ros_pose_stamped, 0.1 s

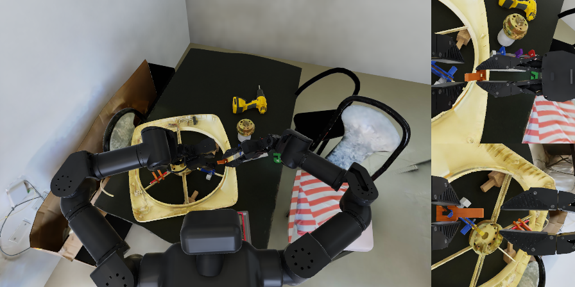R 473 -77 208, 5 72 -70, 91 26 33, 24. L 444 -13 267, 39 -44 -81, -92 -23 -32, 29. Camera -105 -22 1185, 57 -1 -82, -4 -100 -2
right_pose: {position: {x: 0.4731, y: -0.0771, z: 0.2085}, orientation: {x: -0.505, y: -0.770, z: -0.340, w: 0.191}}
right_gripper: {position: 0.0238}
left_pose: {position: {x: 0.4439, y: -0.0129, z: 0.2667}, orientation: {x: 0.722, y: -0.620, z: 0.304, w: 0.041}}
left_gripper: {position: 0.0295}

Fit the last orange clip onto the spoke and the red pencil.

right_pose: {position: {x: 0.4777, y: -0.0726, z: 0.2105}, orientation: {x: -0.512, y: -0.761, z: -0.346, w: 0.195}}
right_gripper: {position: 0.0002}
left_pose: {position: {x: 0.4439, y: -0.0128, z: 0.2668}, orientation: {x: 0.722, y: -0.620, z: 0.304, w: 0.040}}
left_gripper: {position: 0.0304}
